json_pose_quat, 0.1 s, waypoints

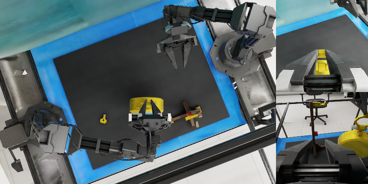R 15 -171 273, -97 16 -18, 16 99 0, 21. L -79 -8 289, 83 -30 -47, -35 -93 -3, 13. Camera -108 43 1361, 7 -2 -100, -35 -94 0
{"right": {"position": [0.015, -0.171, 0.273], "rotation": [0.637, -0.061, -0.766, -0.053], "gripper": 0.021}, "left": {"position": [-0.079, -0.008, 0.289], "rotation": [0.080, 0.842, -0.162, 0.508], "gripper": 0.013}}

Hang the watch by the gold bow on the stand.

{"right": {"rotation": [0.637, -0.063, -0.766, -0.060], "gripper": 0.020}, "left": {"position": [-0.111, -0.018, 0.307], "rotation": [0.191, 0.786, -0.321, 0.492], "gripper": 0.000}}
